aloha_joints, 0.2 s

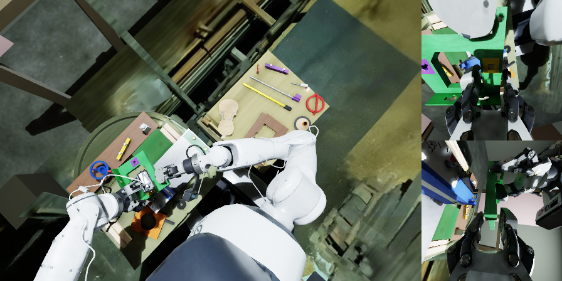R joints -80 -46 53 -130 -142 -24 -8, 335 18 317, 46 86 -21, 18 15 97, 34. L joints -45 -57 48 -107 1 -47 -28, 329 101 313, -21 -32 -92, -96 25 13, 44. Camera 231 -151 1132, 7 -8 -99, -73 -68 0
[-0.787, -0.997, 0.834, -1.868, 0.021, -0.813, -0.494, 0.36, -1.394, -0.797, 0.927, -2.275, -2.474, -0.415, -0.131, 0.28]

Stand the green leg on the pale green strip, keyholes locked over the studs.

[-0.787, -0.997, 0.834, -1.868, 0.021, -0.814, -0.494, 0.00, -1.365, -0.839, 0.896, -2.246, -2.493, -0.430, -0.125, 0.28]
